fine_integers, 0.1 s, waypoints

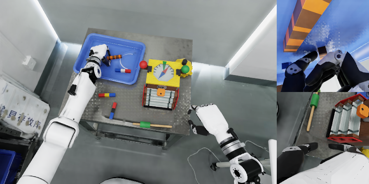R 446 -196 130, 21 56 -80, 85 30 43, 21, tips -5 115 210, -5 154 203, -15 117 145, -33 120 143, -51 125 142. L 724 216 12, 39 -61 -69, 92 32 24, 19, tips 86 105 176, 87 155 180, 74 120 126, 90 120 117, 107 125 111. Camera 220 -48 799, 40 9 -91, 21 -98 0
44558,-19632,12955,-15234,-24229,-9302,2099,-479,11547,21031,-509,15403,20327,-1536,11678,14530,-3312,12004,14322,-5074,12472,14247,72353,21560,1210,14622,18487,-3336,1911,8603,10465,17573,8691,15527,18044,7425,11994,12604,8969,12045,11712,10735,12462,11067

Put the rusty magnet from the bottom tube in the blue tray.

44622,-19627,13072,-15244,-24174,-9297,2645,-477,11661,20983,-511,15318,20295,-1536,11678,14530,-3312,12004,14321,-5074,12472,14247,72346,21562,4207,14571,18586,-3349,2541,8598,10535,17557,8679,15466,18023,7424,11994,12604,8969,12045,11712,10735,12462,11067
